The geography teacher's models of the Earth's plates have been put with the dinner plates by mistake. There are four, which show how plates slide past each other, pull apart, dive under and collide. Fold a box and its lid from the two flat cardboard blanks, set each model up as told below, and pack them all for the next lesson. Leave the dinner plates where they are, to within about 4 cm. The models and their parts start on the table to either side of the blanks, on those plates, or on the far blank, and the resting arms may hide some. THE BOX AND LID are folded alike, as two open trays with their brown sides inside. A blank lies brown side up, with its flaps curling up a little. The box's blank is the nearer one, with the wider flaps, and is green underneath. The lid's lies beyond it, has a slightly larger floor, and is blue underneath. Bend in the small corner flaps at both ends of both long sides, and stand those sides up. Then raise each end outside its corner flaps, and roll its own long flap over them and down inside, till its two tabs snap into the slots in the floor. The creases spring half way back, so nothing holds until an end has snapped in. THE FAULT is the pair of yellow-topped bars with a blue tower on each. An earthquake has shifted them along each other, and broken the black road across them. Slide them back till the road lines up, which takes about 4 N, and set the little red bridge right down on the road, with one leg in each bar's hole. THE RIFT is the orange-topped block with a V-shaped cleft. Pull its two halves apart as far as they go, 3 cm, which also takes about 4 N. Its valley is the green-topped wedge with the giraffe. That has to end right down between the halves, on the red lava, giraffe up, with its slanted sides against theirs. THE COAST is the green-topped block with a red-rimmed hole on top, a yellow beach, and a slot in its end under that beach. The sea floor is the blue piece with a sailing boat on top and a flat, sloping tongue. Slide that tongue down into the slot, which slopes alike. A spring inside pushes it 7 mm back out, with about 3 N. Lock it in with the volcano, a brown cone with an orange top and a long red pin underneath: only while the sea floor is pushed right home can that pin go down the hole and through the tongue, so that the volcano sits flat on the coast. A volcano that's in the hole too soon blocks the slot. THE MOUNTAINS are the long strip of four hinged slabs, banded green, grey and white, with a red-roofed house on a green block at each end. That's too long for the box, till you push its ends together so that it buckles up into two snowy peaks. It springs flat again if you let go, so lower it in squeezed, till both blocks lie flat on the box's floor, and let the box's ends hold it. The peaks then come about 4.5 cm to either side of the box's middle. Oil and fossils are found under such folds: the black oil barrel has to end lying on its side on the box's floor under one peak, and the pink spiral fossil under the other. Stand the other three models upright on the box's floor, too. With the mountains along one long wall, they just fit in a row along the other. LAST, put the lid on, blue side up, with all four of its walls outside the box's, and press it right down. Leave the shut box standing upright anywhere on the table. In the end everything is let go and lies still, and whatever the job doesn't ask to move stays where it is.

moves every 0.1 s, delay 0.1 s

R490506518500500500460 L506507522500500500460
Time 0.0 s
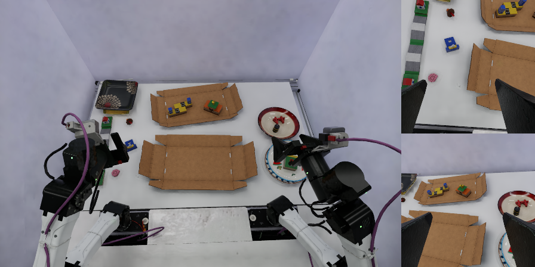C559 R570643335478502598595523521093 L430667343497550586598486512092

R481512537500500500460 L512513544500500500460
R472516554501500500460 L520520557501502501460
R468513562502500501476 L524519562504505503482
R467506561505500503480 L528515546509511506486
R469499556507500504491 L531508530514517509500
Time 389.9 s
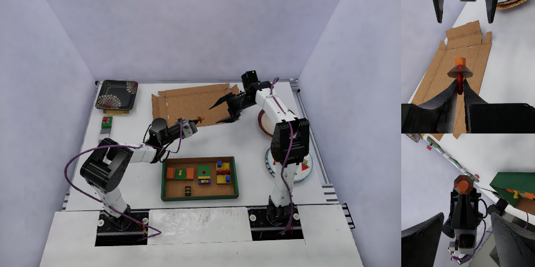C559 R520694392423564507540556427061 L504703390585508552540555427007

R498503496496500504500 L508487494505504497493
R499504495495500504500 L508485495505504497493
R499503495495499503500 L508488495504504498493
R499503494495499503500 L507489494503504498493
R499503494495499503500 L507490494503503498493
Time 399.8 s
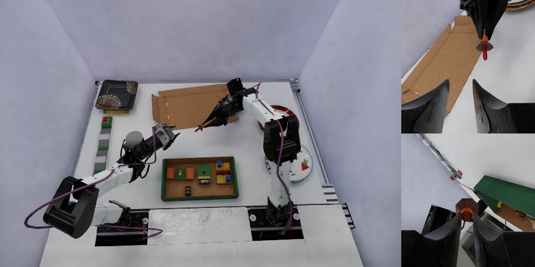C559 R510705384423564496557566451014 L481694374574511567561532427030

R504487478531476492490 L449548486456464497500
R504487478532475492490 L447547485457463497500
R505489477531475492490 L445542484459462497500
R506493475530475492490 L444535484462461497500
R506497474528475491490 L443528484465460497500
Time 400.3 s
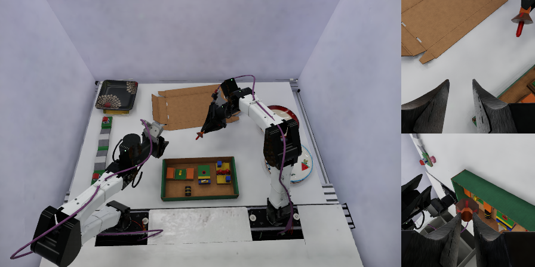C559 R509704376428569494569572495014 L467704368550539577585497447030

R506498475527475492490 L441525482468459497500
R506496477528475492490 L440523479469458498500
R507496477528475493490 L440521477470457499500
R507495477528475493490 L440517475471457500500
R507495478528474493490 L439515474473456500500
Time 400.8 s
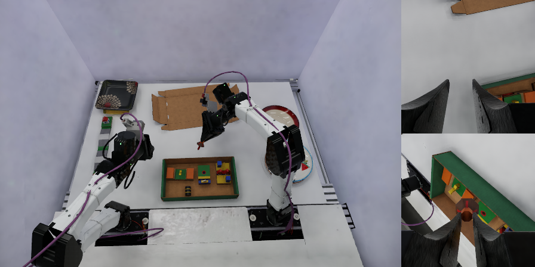C559 R508705366434575491568564537014 L449708364520562576597479492030

R506495479528474493490 L438514472474456501500
R507496479527474494490 L437515469474456503500
R507497479527474494490 L437514467474457504500
R507497480527474494490 L435515465475457505500
R506496481527474494490 L433515462476457507500
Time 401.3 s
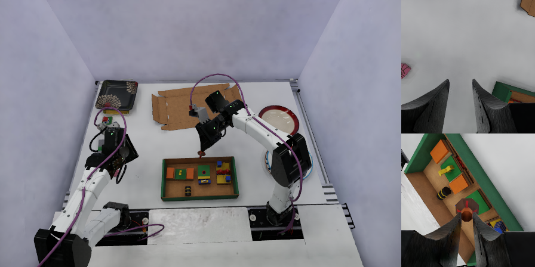C559 R508705356441580490550546573014 L428711357489580559587479545030

R505496481527474495490 L439528464478461508500
R505497481527474495490 L445540466480466508500
R505497481527474496490 L462534474485477507500
R503497483527474497490 L475526479488486507500
R502499489525478498490 L485512488493493507500
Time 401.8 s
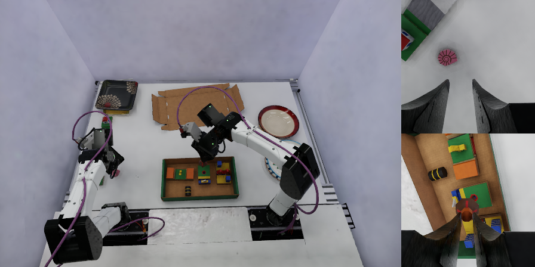C559 R508705344448585490521524595014 L411720348470588536565491576030

R502501494522482498490 L488507492494496506500
R502506502517490499490 L489507492494497506500
R502509507513495500490 L489507492494497506500
R501511511510499501490 L489507492494497506500
R500511512509501501490 L489507492494497506500
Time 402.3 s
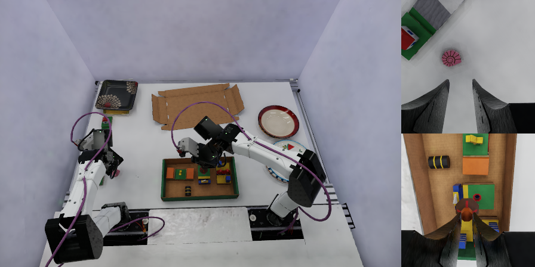C559 R508710340451587491504512599014 L411720348469588536564491577030

R499510511508501502490 L489507492494498506500
R498511511508502502490 L489507492494498506500
R498506510507502502490 L490507492494498505500
R498501510507502502490 L491507493494498505500
R498496510506502502490 L491507493494498505500
